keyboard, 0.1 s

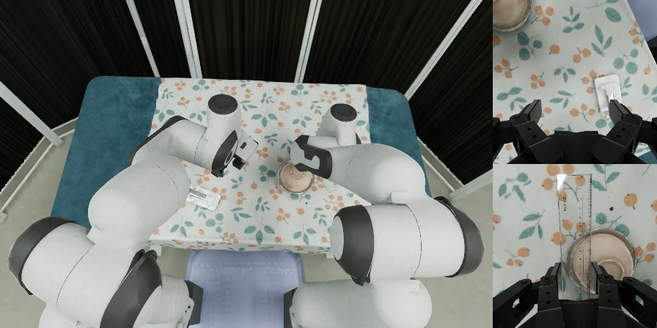R 255 1021 481, -1 100 1, -87 0 -49, 35. L -54 939 443, 0 100 0, -57 0 -82, 82. Camera 1144, 0 90 43, 100 0 0

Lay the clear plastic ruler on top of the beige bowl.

R> a6 w1 x14
